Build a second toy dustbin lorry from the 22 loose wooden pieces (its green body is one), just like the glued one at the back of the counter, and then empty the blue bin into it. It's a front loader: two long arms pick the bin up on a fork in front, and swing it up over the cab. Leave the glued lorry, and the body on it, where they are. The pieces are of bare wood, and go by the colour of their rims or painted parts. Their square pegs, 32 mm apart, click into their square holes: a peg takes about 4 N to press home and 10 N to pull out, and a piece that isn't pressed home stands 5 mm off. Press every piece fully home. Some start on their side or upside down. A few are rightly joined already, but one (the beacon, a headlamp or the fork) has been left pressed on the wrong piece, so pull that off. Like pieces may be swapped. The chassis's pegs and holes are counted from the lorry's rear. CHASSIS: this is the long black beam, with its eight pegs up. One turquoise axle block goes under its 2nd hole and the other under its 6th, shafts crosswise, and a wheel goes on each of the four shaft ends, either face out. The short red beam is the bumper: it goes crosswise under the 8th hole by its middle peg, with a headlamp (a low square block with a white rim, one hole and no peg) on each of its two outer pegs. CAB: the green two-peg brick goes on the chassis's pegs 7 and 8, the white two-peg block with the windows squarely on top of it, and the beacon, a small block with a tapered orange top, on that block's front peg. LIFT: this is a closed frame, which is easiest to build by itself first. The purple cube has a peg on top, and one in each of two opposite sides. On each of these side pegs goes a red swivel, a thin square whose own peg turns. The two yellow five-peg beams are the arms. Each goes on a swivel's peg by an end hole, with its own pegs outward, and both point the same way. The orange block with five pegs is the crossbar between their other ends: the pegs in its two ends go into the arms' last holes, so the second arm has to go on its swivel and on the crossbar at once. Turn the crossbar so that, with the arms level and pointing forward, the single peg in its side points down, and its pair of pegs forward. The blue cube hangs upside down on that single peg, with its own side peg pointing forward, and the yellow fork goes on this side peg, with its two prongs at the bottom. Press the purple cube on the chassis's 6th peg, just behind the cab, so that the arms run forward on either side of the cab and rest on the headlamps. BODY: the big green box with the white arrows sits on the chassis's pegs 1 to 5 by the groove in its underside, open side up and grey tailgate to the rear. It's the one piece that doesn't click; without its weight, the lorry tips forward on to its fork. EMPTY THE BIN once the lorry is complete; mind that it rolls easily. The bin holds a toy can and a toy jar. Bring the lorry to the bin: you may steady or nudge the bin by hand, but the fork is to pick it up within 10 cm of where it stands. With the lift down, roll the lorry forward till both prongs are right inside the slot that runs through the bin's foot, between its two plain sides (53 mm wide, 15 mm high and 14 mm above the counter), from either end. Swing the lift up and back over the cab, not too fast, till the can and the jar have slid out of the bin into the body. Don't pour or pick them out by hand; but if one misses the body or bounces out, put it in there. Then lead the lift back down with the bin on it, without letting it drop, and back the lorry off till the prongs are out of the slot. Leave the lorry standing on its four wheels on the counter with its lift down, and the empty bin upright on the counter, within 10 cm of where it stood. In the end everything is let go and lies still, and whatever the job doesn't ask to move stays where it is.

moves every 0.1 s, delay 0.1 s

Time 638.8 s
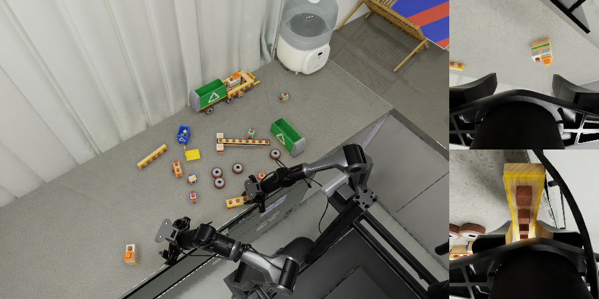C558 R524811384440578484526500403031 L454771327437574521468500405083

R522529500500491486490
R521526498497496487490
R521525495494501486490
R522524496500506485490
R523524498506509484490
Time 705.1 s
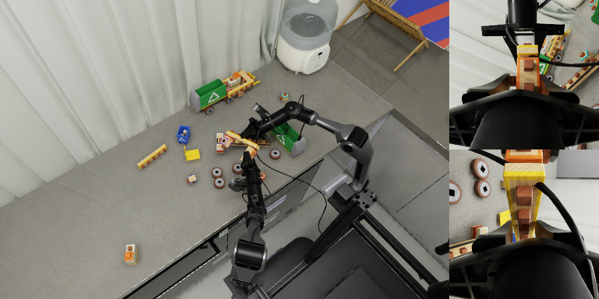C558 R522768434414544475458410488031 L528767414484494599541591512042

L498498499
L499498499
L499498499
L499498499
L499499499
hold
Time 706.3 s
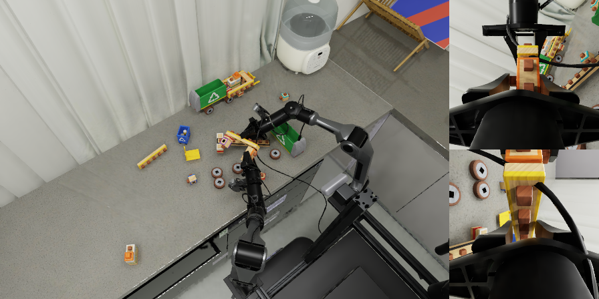C558 R522768434414543474458410489031 L528767414485494599543590512042

R499506483497495498490 L511485503504505499490
R499506484497496498490 L511489502509502501490
R498505485498495498490 L511488502507499506490
R498505485498495498490 L511487501503496510490
R498505485497496498490 L509486501506500513490
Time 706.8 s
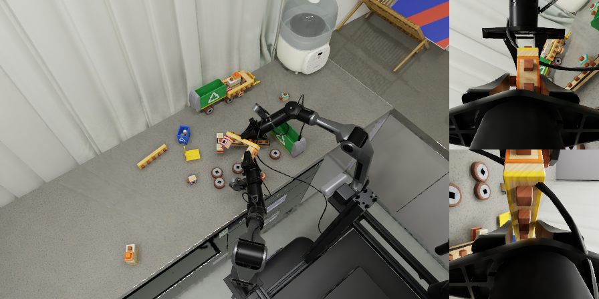C558 R522768433414543473459410487031 L529767414484493598541590513042

R498505487497497498490 L509486501510505514490
R498505488496498498490 L508486502508505509490
R499505488495498498490 L509486502504503505490
R500505489495498497490 L509485502501502503490
R500505489495498497490 L509485502500503501490
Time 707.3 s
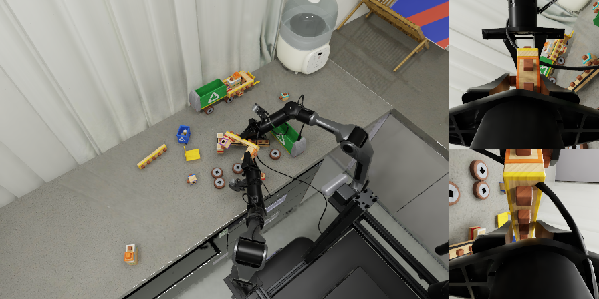C558 R521769433414544473458410487031 L528767414485491598541590514042

R501502496497500499490 L505489502500502501490
R501498502500502500490 L501492503500500502490
R500497503 L501492503
R501496506501502501490 L499495503500499501490
R501495509502503502490 L497497502499499500490
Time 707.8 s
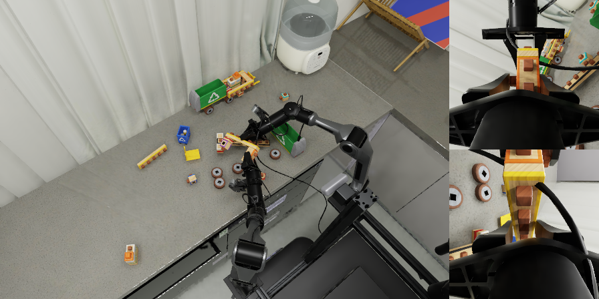C558 R522769433415544472457410488031 L528767414485493599542590513042

R501494512503504502490 L495499502497498499490
R502493514504505502490 L494501502496498498490
R502492516504505502490 L492503502496498497490
R503492518505505503490 L492505501496498497490
R503491517506504503490 L492504501500495500490
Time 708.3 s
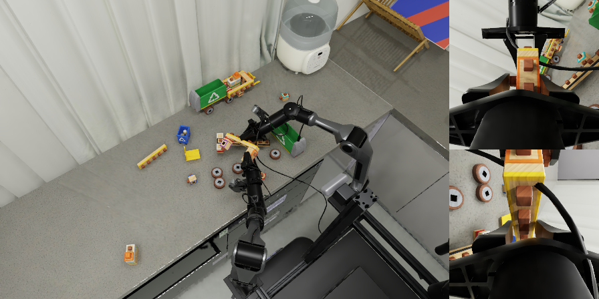C558 R522770432415545473456411490031 L528767413485495599543589511042

R503491518506504504490 L492504501505493503490
R503490518506504504490 L492503501502495502490
R503490517504505503490 L491501501498497500490
R503490517502506503490 L491501501496498500490
R503490517503506503490 L492501501497498500490
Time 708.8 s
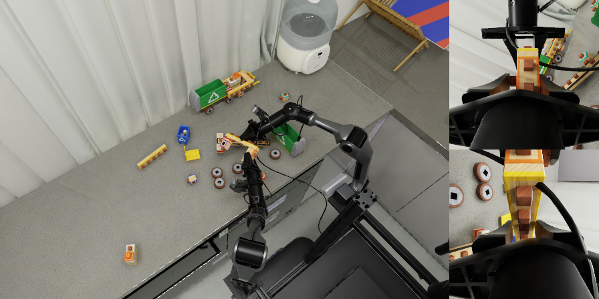C558 R521770432415545473457411488031 L528768413483493598543590513042

R502491515503504503490 L492502501498498500490
R502491514503504503490 L492502501
R502492514503504503490 L492502501498498500490
R502493513503504502490 L493502501
R502494511503503502490 L494504500
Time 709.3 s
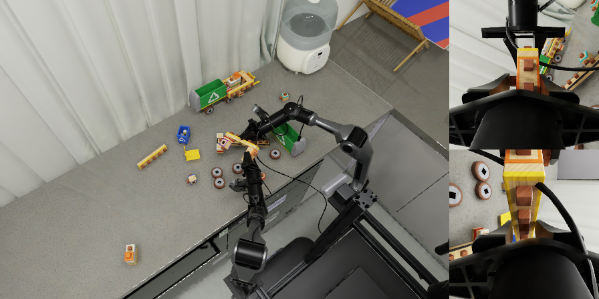C558 R521769433414544474458410488031 L528767414484493598542590513042

R501496510502503501490 L494505499
R501497509502502501490 L495505499
R501497509 L495505499
R501498508 L496505499
R501498508 L496505499
R501498508 L496505499
R501498507 L496505499
R501498507 L496505499
R501498507 L496505499
R501498507 L496505499
R501498507 L496505499
R501498507 L496505499
R501498507 L496505499
R501498507 L496505499
R501498507 L496505499498499500521
R501498507 L495505499498499500521
